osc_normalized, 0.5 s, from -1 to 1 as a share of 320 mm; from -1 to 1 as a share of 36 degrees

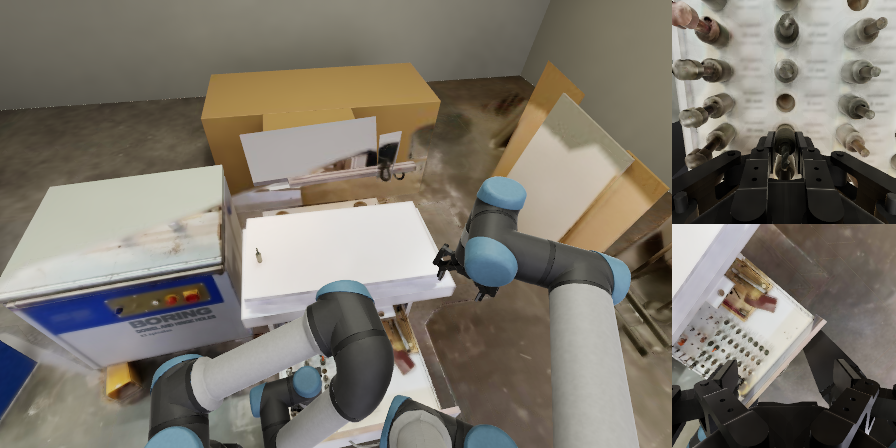R 327 -301 313, -3 0 -100, -64 -77 2, 85. L 207 70 -240, 0 1 -100, 18 -98 -1, 18. Camera -102 -1 987, 69 -1 -73, -1 -100 0

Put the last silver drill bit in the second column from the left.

[0.000, 0.000, 0.000, 0.000, 0.000, 0.000, -1.00, 0.001, 0.001, -0.011, 0.000, 0.000, 0.000, 1.00]
